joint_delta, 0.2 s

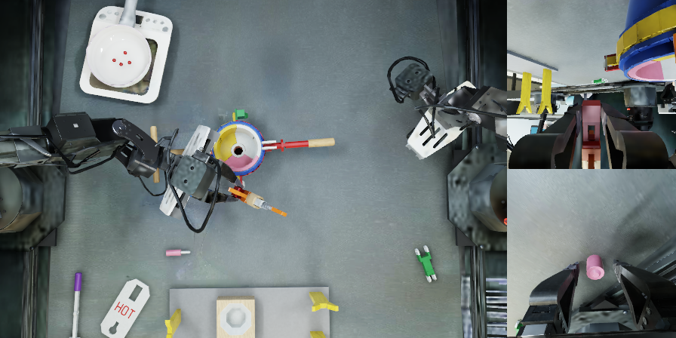R joints -44 -14 60 1 44 2, 124 -330 16, 0 0 -100, 70 -71 0, 45. L joints 19 2 43 80 -37 -52, 10 36 113, -36 -78 -50, 91 -42 0, 17. Camera 0 7 849, 7 0 -100, 0 -100 0

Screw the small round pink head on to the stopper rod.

R500500500500500500496 L500500500500500500485
